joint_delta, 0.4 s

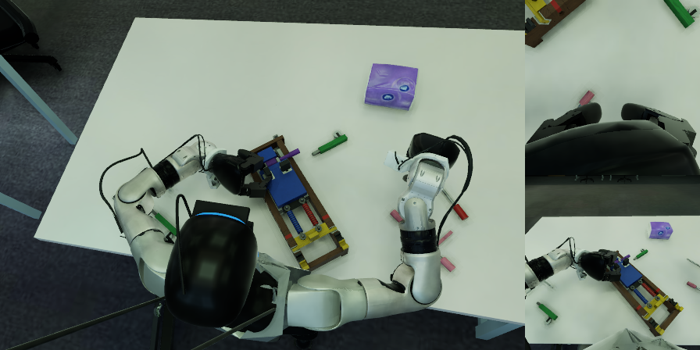R joints -30 -67 1 -7 -32 27 59, 314 -288 140, 0 30 -95, 100 -1 -1, 20, tips -28 72 128, -28 100 122, -56 44 53. L joints -61 55 -71 10 91 -14 81, 292 24 88, 46 -62 -63, -79 -61 1, 30, tips 24 63 123, 29 104 124, 53 40 49. Camera -98 -164 902, 42 21 -88, 20 -97 -14

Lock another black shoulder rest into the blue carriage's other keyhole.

R500500500500500500500507t500501500m500500500 L391470464540461315459506t500501500i500500500
